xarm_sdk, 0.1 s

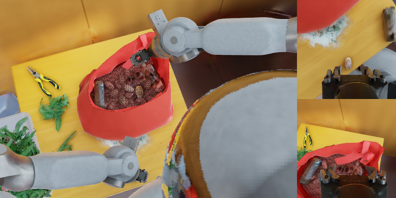R 544 -96 253, 40 19 -90, 21 -97 -11, 81. L 228 46 54, 3 -14 -99, -60 -79 9, 53. Camera 10 80 1289, 35 -13 -93, -34 -94 0
right.set_servo_cartesian([543.6, -95.8, 253.3, -172.8, -25.2, 9.4])
right.set_gripper_position(672)
left.set_servo_cartesian([227.8, 46.1, 54.4, 174.6, -6.3, -36.6])
left.set_gripper_position(439)

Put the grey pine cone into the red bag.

right.set_servo_cartesian([571.0, -92.2, 250.5, -174.5, -23.7, 11.0])
right.set_gripper_position(752)
left.set_servo_cartesian([230.8, 48.4, 37.5, 175.0, -6.2, -36.5])
left.set_gripper_position(442)
